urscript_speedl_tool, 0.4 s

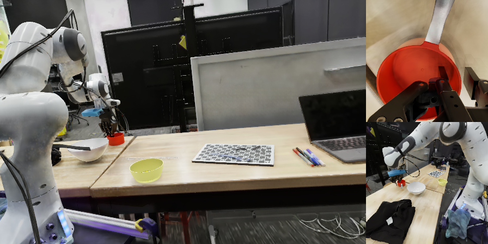R -436 346 1266, 4 100 -4, -81 6 58, 27. Camera 375, -3 23 97, 99 11 0

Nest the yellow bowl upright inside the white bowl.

speedl(in_tool([0.005, -0.008, -0.083, 0.00, 0.00, 0.00]), a=5)
rq_move(179)
